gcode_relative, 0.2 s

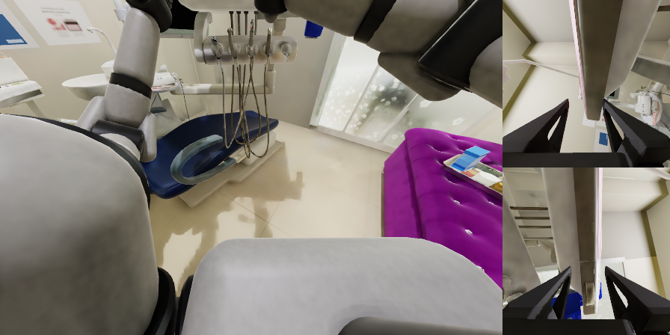R 670 26 1122, 99 3 17, -17 0 99, 55. L 711 274 1137, 97 8 23, 23 2 -97, 55. Base. Camera 65 59 1017, 70 -1 -72, -1 -100 0

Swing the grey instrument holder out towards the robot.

T1 G91 G1 X-13.4 Y-4.2 Z0.0 A-0.1 B0.1 C1.1 S50.7
T2 G91 G1 X-13.7 Y5.6 Z-7.9 A-0.3 B0.4 C0.7 S55.6
M100 (base) 0.3 -0.1 0.0
